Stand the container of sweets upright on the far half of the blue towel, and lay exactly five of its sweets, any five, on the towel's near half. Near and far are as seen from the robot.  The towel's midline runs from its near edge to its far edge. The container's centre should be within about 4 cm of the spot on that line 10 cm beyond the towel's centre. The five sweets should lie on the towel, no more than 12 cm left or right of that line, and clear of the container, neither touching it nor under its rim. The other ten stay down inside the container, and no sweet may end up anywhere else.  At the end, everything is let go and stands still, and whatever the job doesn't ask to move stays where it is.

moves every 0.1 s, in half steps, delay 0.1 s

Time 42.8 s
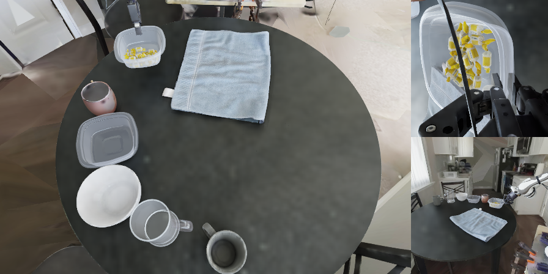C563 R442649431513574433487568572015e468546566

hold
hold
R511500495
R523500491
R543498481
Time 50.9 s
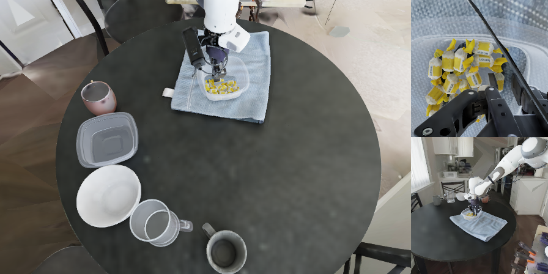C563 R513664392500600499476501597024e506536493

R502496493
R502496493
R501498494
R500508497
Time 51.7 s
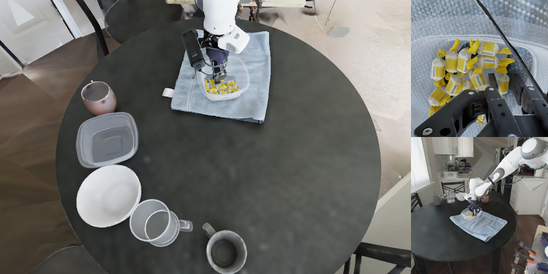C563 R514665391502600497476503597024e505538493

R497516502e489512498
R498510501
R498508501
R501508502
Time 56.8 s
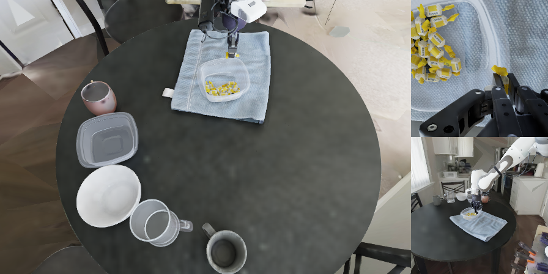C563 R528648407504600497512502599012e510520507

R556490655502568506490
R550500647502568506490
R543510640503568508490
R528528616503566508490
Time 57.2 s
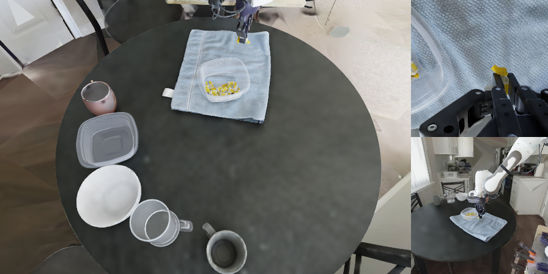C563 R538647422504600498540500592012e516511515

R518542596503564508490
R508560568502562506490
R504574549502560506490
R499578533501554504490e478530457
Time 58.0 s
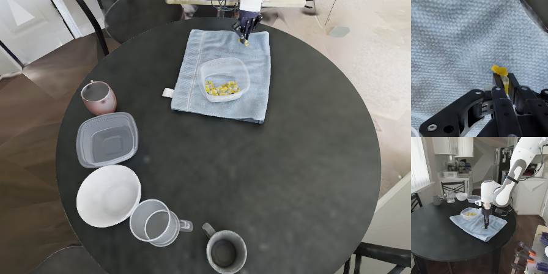C563 R542663438500600499584501555012e521511512

R504524499501510502490
R504516499501504502514
R503512500501502502511
R501508502501502502511
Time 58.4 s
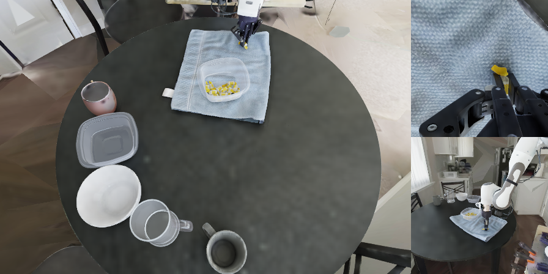C563 R542666438501600500586499551016e519514510

R498504504
R499490506500510500500
R499476506500518497500
R500452507500532493500e490476544
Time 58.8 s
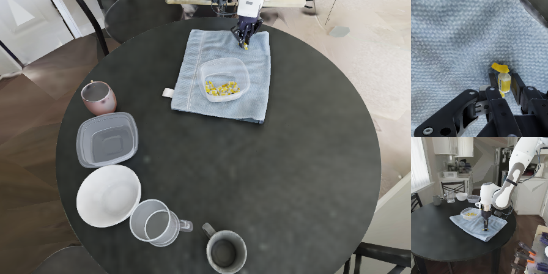C563 R542666438501600499586500550023e519514509

R499432508499542488500e496464562
R489424508499550488500
R481426514502552489500
R472434503505554489500
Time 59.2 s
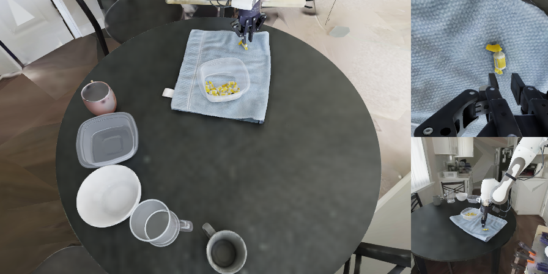C563 R544657433510599496595492531023e517511515

R467442489505554489500
R453462455506558488500
R444478424507560485500
R437492397506562481500
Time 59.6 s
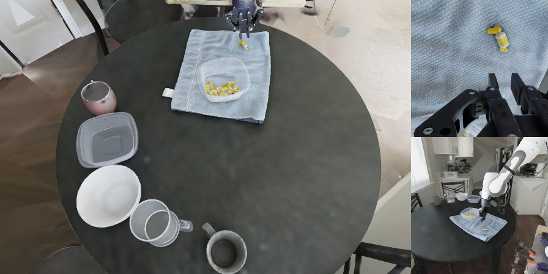C563 R538648428514599491599486504023e517509520

R440504380505562476500e418564446
R444514373506562474500e414578437
R448520367504562472500
R447522363506560474500
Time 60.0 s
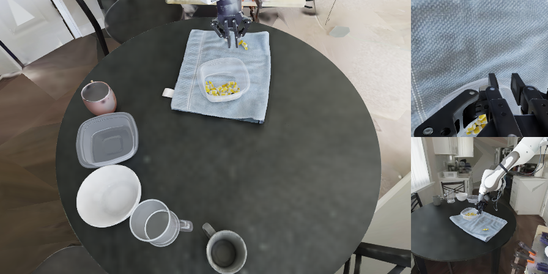C563 R527646410519597484594477474023e510514515

R447520363506560474500
R453516371505556476500
R458512382505550479500
R469510406504540482500
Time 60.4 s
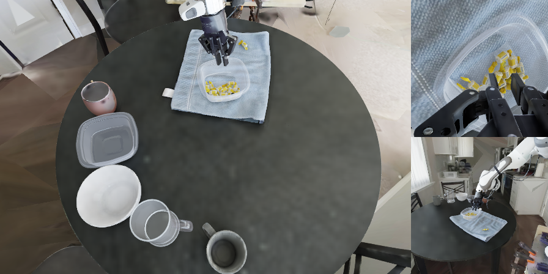C563 R517647391524594476579467449023e503524506

R478508427507532485500
R490508455506520488500
R497506475507512492500e487526485
R503504490506506495500
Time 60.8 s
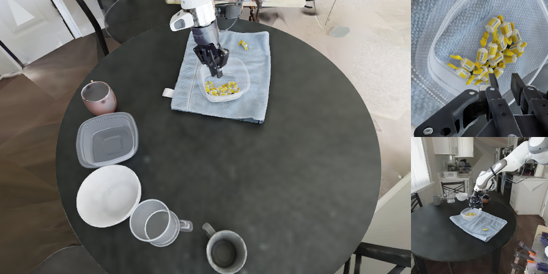C563 R513648380526593472569462438023e501531501

R504504499506504498500
R506502501506502498500
R507500502506502498500
R506500501
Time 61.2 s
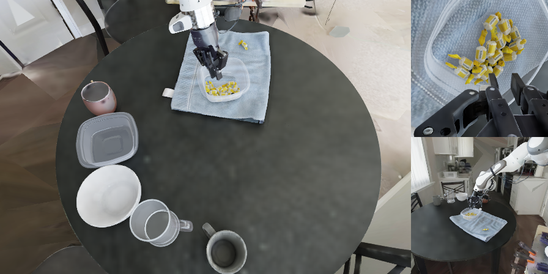C563 R513648380526593473567462436023e501532500

hold
hold
hold
hold
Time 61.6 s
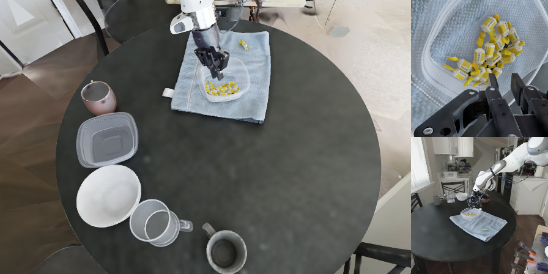C563 R514648379527593474567463435023e500533500

hold
hold
hold
hold
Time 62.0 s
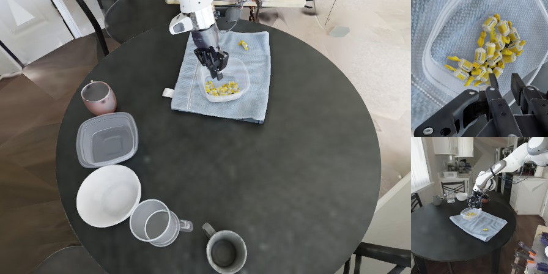C563 R513648379527593474566463435023e500533500

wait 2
R509516513500502500500
R518532524
R523554528498504501500
R519568526497506502500
R510574517497506502500
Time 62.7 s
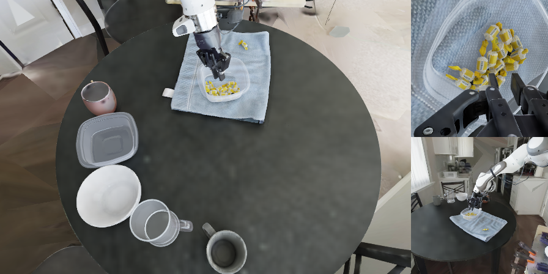C563 R516652382528593475566463435023e499534500

R503572510
R497550502
R496528498
R496512495496502505500
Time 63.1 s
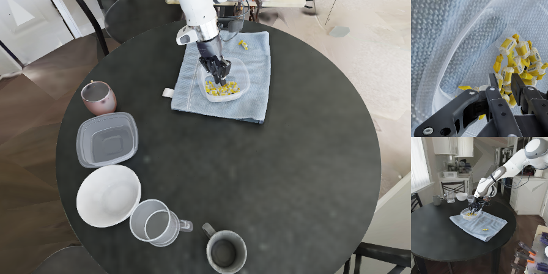C563 R517662384529592475565462434023e498538498

R495502494496502505500
R494500495496502505500
R495502496
R494510499
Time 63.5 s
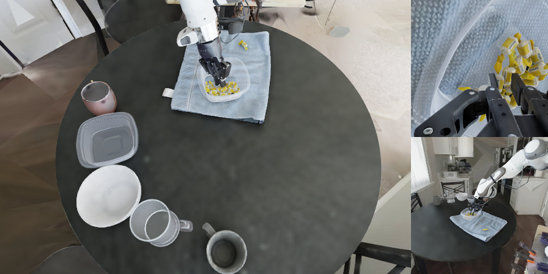C563 R517662383528592473565462434023e498538497

R497516502
R497520502
R500520503
R501516502
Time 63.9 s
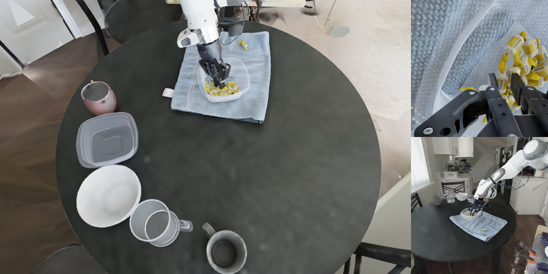C563 R517664383526593473565463434023e499539496

R503514500
R503510500
R502510499
R502510499
R502510499
R500508500
R500508500
R500508500
R500508500
R501506502
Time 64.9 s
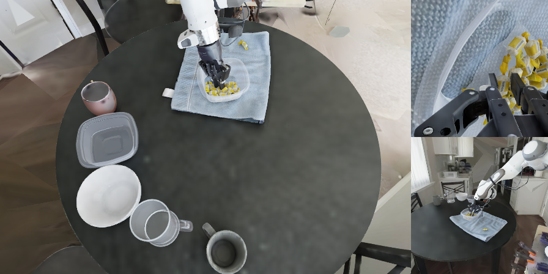C563 R517665383526593473565463434023e499539496

R501506502
R501506502
R501506502
R501506502
R501506502
R501506502
R501506502
R501504502
R501504502
R501506502502500499477
R501508502502500499477
R501506502502500499480
R500506503502500499487
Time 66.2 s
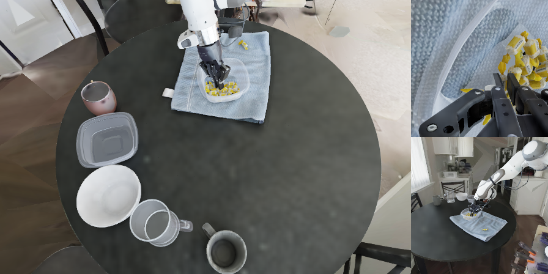C563 R517665383526593473565462434013e499539496

R500498503502498499487
R500490503502498499487
R500452503
R500416503
R501378504
R499348508
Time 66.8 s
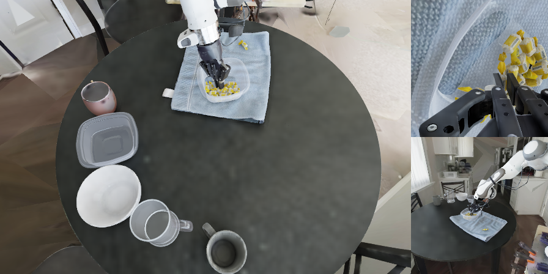C563 R517663382527592472565461434012e499538497

R499370516e513426555
R501408522e512442543
R504448526
R506476528
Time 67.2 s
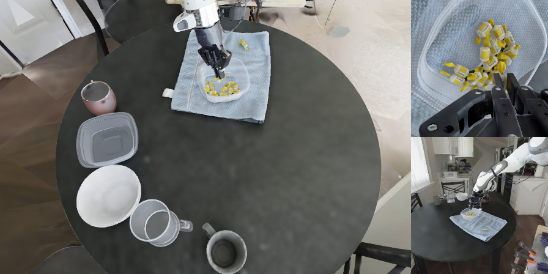C563 R516647380527592471565461435012e499532501

R507482527
R508480524
R505478521
R502480516
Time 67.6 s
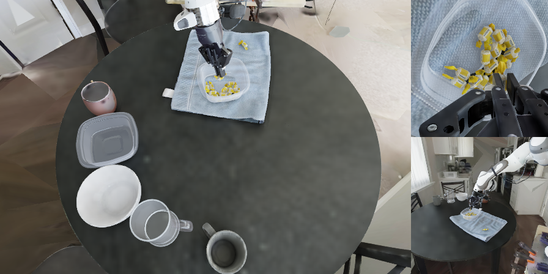C563 R517647382527592472565461434012e499531502

R499486513
R500492507
hold
hold
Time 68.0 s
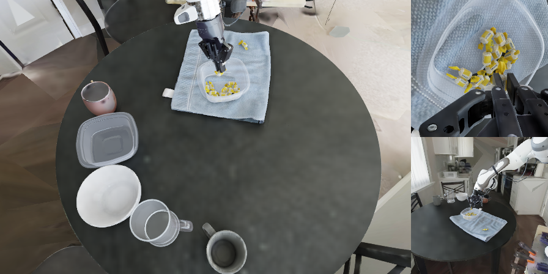C563 R517644384526593474566463434012e500529504

R501504494
R501504494
R500502493
R500502493
